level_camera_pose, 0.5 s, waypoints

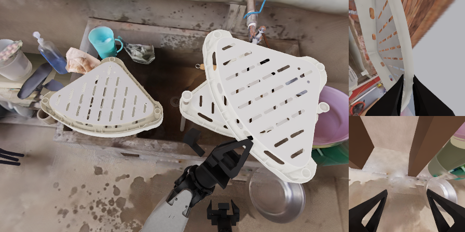R 231 1023 -28, 10 62 78, 99 -16 0, 89. L 157 413 101, 52 -75 41, -49 -66 -57, 19. Base. Camera 677, 2 93 36, 100 -2 0
R558756243510562578599484500089 L539603275552425541451434443019 B500500500

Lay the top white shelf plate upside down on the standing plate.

L538606276545423545446436446000 B500500501
